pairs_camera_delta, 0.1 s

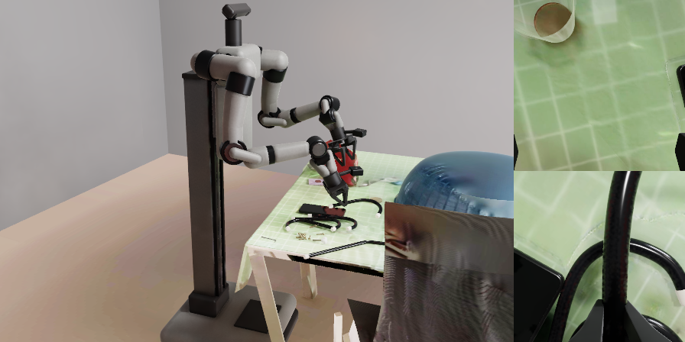R 312 114 1817, 45 81 39, 16 35 -92, 10. L 358 -43 1999, 34 93 9, -56 28 -78, 89. Base. Camera 813, 0 -94 -34

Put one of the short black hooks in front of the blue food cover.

R: position x=+15 y=+5 z=+10 rotation rx=-1.1 ry=+2.5 rz=+2.1 grip=-10 | L: position x=+0 y=+0 z=+0 | base forward=+0 left=+0 turn_left=+0.0
